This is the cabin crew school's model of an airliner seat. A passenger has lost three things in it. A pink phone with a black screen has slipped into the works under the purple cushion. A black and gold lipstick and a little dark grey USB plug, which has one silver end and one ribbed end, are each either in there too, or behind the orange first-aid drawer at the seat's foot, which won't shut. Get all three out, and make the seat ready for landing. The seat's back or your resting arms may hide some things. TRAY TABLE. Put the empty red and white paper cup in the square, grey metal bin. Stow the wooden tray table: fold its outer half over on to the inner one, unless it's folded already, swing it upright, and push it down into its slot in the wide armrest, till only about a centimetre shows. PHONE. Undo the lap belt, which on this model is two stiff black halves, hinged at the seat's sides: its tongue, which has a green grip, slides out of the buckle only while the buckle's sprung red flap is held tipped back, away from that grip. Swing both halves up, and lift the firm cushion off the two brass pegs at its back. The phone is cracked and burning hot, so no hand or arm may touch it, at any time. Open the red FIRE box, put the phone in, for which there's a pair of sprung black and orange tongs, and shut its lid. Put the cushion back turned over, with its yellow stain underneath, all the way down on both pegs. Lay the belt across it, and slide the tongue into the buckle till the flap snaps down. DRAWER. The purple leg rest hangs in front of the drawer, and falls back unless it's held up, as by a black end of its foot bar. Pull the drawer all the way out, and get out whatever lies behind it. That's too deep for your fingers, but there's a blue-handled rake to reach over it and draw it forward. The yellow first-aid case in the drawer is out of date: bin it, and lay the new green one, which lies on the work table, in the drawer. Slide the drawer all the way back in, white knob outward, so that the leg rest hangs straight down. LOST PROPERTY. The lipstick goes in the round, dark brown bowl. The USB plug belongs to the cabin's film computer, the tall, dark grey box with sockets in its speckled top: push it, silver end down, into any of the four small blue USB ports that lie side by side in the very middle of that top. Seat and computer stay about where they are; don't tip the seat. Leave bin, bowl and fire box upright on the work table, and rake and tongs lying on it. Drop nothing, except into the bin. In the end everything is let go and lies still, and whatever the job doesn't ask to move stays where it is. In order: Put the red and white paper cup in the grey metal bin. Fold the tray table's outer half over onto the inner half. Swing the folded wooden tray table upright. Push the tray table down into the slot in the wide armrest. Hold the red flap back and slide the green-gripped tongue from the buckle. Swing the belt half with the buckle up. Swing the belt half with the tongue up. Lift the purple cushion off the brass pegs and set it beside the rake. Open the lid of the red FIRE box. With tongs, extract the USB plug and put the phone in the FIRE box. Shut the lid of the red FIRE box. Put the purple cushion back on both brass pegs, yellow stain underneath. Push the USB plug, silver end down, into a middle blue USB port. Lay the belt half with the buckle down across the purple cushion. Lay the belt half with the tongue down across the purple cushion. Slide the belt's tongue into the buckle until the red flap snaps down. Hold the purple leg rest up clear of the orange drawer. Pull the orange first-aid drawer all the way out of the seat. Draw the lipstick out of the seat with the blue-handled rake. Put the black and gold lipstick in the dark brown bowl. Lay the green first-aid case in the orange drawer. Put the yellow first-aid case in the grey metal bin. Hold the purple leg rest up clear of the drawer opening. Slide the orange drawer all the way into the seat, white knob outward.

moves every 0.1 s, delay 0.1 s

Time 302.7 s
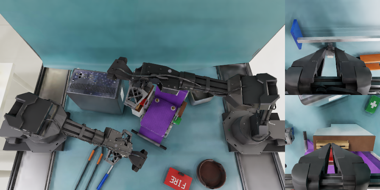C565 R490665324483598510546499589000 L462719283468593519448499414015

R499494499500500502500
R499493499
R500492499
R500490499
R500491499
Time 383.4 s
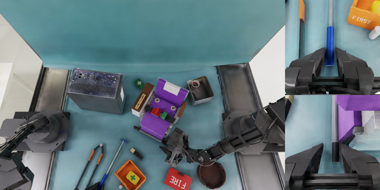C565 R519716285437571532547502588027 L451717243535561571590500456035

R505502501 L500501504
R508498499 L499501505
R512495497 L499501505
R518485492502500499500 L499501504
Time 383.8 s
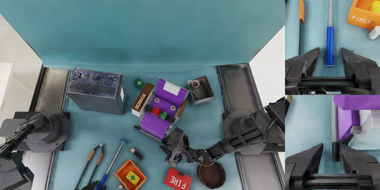C565 R520716286438571533548501588027 L451717243535561571590500455038

R522475487503499500500 L499501505
R516466481508504498500 L498494502
R509462480514509496500 L497487499
R491465476510514488500 L495478495
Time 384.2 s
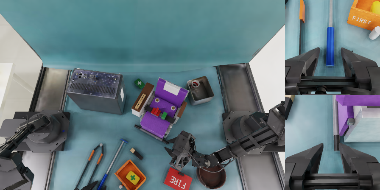C565 R524706281441568543551490585027 L451717243534561572590501456038

R480471474503517482500 L494470490
R463489479490517477505 L495471490
R451501484480515476505 L496477492
R444510490475510482500 L498485497
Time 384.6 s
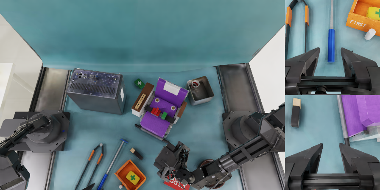C565 R512700274469582547561479577032 L449710240534560572590501456038

R445512492473506489500 L499490499
R454510491476502496500 L500493500
R461507490480501500500 L500494500
R473503490486500502500 L500494500
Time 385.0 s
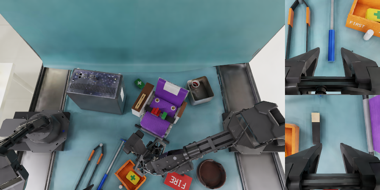C565 R496706274481595524564493577032 L449709240534560572590501456038

R481499491490499503500 L500494500
R490496491494499502500 L499494500
R494494493497499502500 L499494500
R496494494 L499494500
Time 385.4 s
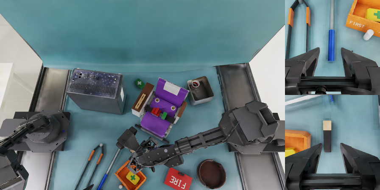C565 R492707273480596518564499576032 L449709240534560572590501456038

R497494495 L500494500
R498494495 L500494500
R497493494 L499495501
R498493494 L500496501
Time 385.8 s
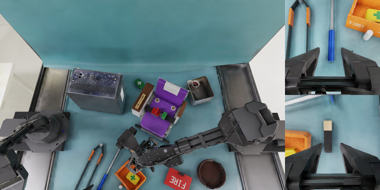C565 R492707273480596518564499576032 L449708240534560572590501457038

R497493495 L500496500
R497493495 L500496501
R497493494 L499497501
R497493494 L500496501
R497493495 L500496501
R498494494 L500496501
R498494494 L500496501
R497493495 L500496501
R498494495 L499498501
R498494494
R498494494
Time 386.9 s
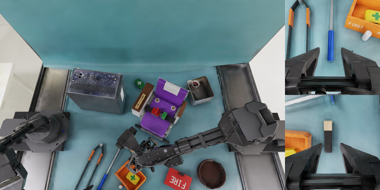C565 R492707273480596518564499576032 L449707240534561572590501457038

R498494495
R498494494
R497493495
R498494495
R498494495
R497493495
R498494495
R498494495
R498494494
R498494494
R498494495
R498494495
R498494495
R498494495
R498494494
R498494494
R498494495
R498494495
R498494495
R498494495
R498494495
R498494496
R499495498
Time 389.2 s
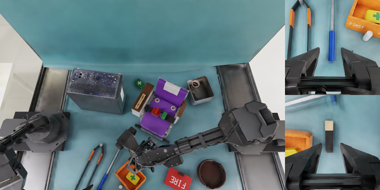C565 R491707273480596517564500577032 L449707240534561572590501457038

R499496498
R499496498
R499495498
R499496498
R499496498
R500496498
R500496498
R500496498
R500496498
R500496499
R500497499
R500498499
hold
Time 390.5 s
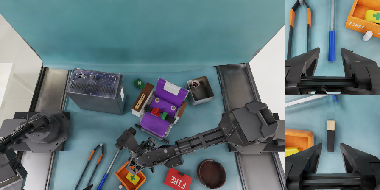C565 R491706272479596517564501577032 L449707240534561572590501457038

hold
R499508500
R499517499
R500527500500501500500
R502537501
R505537502501501497500
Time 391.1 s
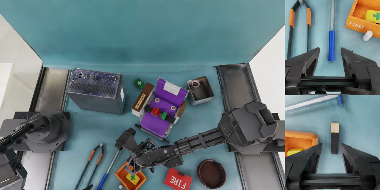C565 R489709271475596515564504577032 L449707240534561572590501457038

R507531502502501496500
R507523502501501496500
R508519503501500496500
R507516503501500496500
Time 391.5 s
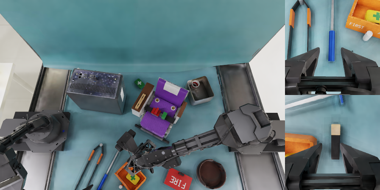C565 R488713271475596515564504577032 L449707240534561572590501457038

R507516503501501496500
R507516503502501496500
R507515503501500497500
R506514502501500497500
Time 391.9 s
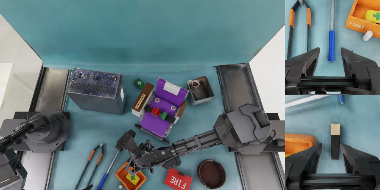C565 R489713271476596515564504577032 L449707240534561572590501457038

R507514503501500497500
R507514503501501497500
R506513503501501497500
R507513503501500496500
R507513503501500496500
R506513503501501497500
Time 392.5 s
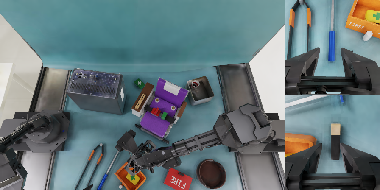C565 R489714271476596515564504577032 L449707240534561572590501457038

R506513503501501497500
R506513503501500497500
R506513503502500497500
R506513503501500497500
R506513503501500497500
R506513503501501497500
R506513503501501497500
R506513503501500497500
R506513503501500497500
R506513503501501497500
R506513503501501497500
R506513503502500497500
R504509502501500498500
R502506501
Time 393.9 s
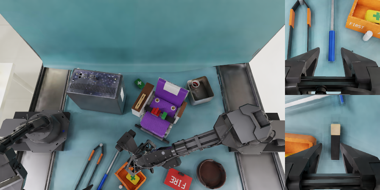C565 R489714271476596515564504577032 L449707240534561572590501457038

R502506501
R502506501
R502507501
R502508501
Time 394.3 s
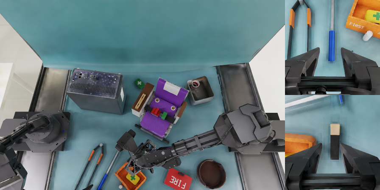C565 R489714271476596516564503577032 L449707240534561572590501457038

R502507501
R502506501
R501504501
R501504501
R501504501
R501503501
R501503501
R501502501
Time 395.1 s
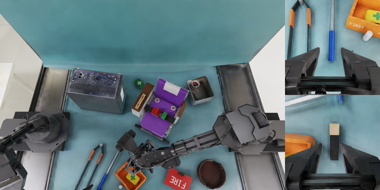C565 R489715271477596516564503577032 L449707240534561572590501457038

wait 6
R503504500
R504506499
R506508501
R506508501500501498500
R505505500
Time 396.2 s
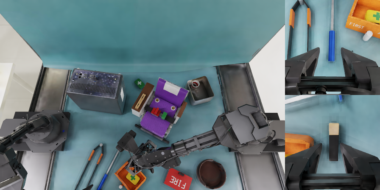C565 R490716271477596516564503577032 L449707240534561572590501457038

R504504500
R503503500
R502502500
R502502500501500500475
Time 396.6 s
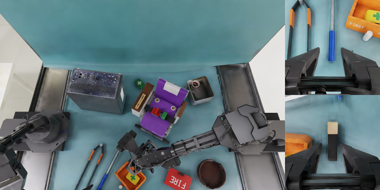C565 R490717271478596516564502577032 L449707240534561572590501457038

R502502500501500500475
R503502500500500500487
R503502500500501499492
R503502500500500499492
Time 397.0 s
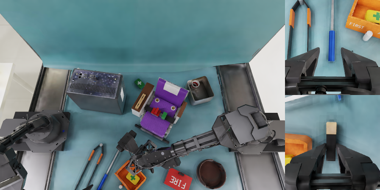C565 R490717271478596516564502577016 L449707240534561572590501457038

R503502500500500499492
R503502500
R503502500
R503502500
R503502500
R503502500
R503502500
R503502500
R502502501
R503502500
R503502500
R503502500
R503502500
R503502500
R503502500
R503502500
R503502500
R502502501
R503502500
R503502500
R502502501
R503502500
R503494500
R503487500
R508472499500503499490
R511456497500505500490
R531451489499513499490
R550455484499520498490
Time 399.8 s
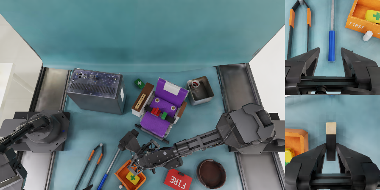C565 R496708271483597518570499571016 L449707240534561572590501457038

R566465480500523497490 L507495508500495501500
R574473479501523496490 L513490516501490503500
R578480481502523496490 L526479534502479506500
R579485482503523497490 L537471549502470508500
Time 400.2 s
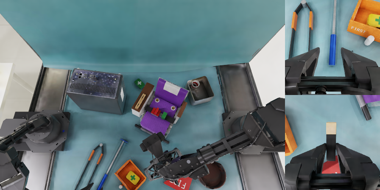C565 R521700263495597522588494546016 L452705245525560576594505465038

R580489483503522499490 L542468560499465509500
R580493485503522501490 L542468563497465509500
R580497484503521503490 L540468563494468507505
R579500484502520505490 L539469561491470504505
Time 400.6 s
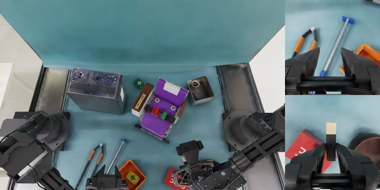C565 R549697256501597526598494518016 L466694266485561578598517506040

R567510485500516505490 L539468560489473499500
R555519486499512505490 L539466561488476496500
R533530492499507503490 L538462561487479491500
R517538497500503501490 L537460561487481487500
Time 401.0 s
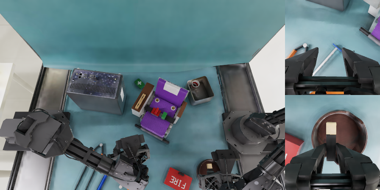C565 R569702250498597524600501501016 L479685288464571561593519533043

R506537501 L535456561488484483500
R503533503 L533454561489486481500
R502523504 L530453562491488478505
R502516504 L528452564492490476505
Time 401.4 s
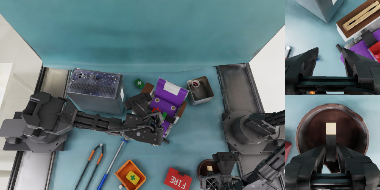C565 R570712249498597523600502500016 L490671309469584544588507548045

R502509505 L526453567494492475500
R502506505 L524455569496493475500
R502505505502501499514 L520466573497494476500
R502505504502501499513 L518477576497495477500
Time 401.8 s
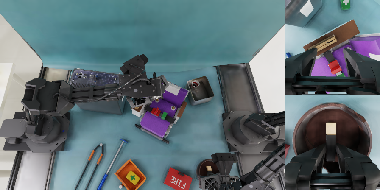C565 R570714249498597523600502500018 L498659332489593536582488556047

R502505504502501499510 L513504573497496484500
R502505505 L509524568496497489500
R502505505 L503548553494499496506
R502505505 L498567542492499502506
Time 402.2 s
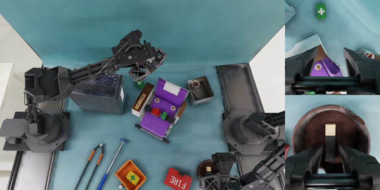C565 R570714250498597523600502500027 L501665355501595531577479560050

R503493505 L493572530491499505500
R502482505 L489571523491499506500
R502467503 L487562516492499506500
R500458499 L486555511493499505500
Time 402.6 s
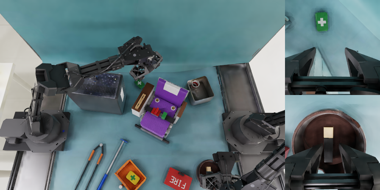C565 R571709251499597526600501499028 L498688364494598521578491562053

R498464497 L487544507494499504500
R498473497 L489536505495499503500
R498485497 L492526505497499502500
R497492497 L494518504498499502500
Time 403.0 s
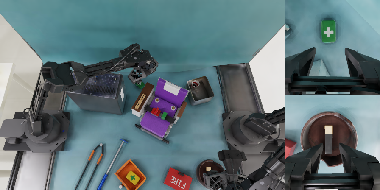C565 R571700252500597526600501499028 L494700365489598515577498564053

R497495497 L496511504
R497496497 L498507503
R497496497 L499505503
R498496496 L499504503
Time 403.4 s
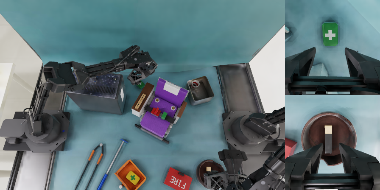C565 R571700252500597526600501499028 L493702365488598515577500564053

R498496496 L499503503
R497496497 L499502502
R497496497
R497496497
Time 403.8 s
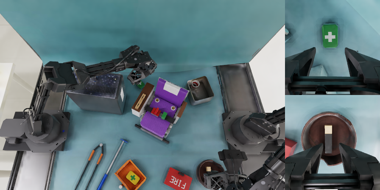C565 R571700252500597526600501499028 L493703366488598514577500564053

R498496496
R498496496
R498497498
R498497498
R498498498
R499498498
R499498498
R498498498
R498498498
R498498498
R498498498
R499498498
R499498499
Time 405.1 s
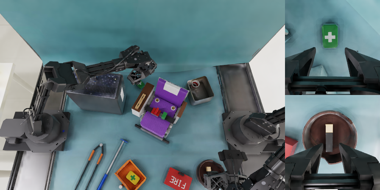C565 R571699251499597525600501499028 L493703366488598514577500564053

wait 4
R489499496500497499500
R479500494500494498500
R457502491500489496500
R439503489500485495500
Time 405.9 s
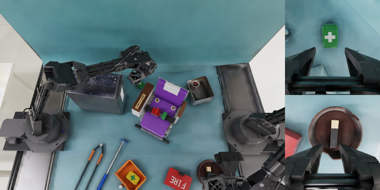C565 R564698248499597524600499509028 L493703366488598514577500564053

R427504490499482496508
R423504491498481497508
R422504494497480498508
R422505496497480498500
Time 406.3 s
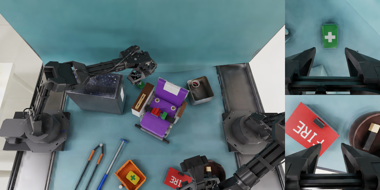C565 R538699244498598521593494535037 L493703366488598514577500564053

R421505499497478500505
R421505501496478501500
R422504504496478502505
R424504506497478504500
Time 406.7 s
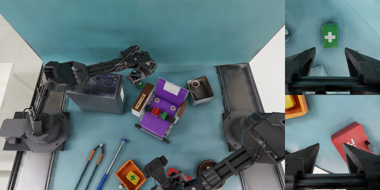C565 R511701244493599515578496562043 L493703366488598514577500564053

R434502507497480505500
R444501507498483505500
R460499505498489504500
R472498504499493504500
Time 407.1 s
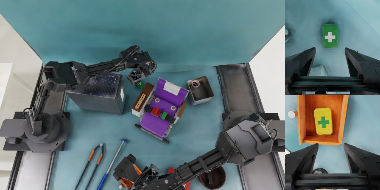C565 R491702246487599511562499578045 L493703366488598514577500564053

R485497502499497503500
R492496501
R495495501
R495496501
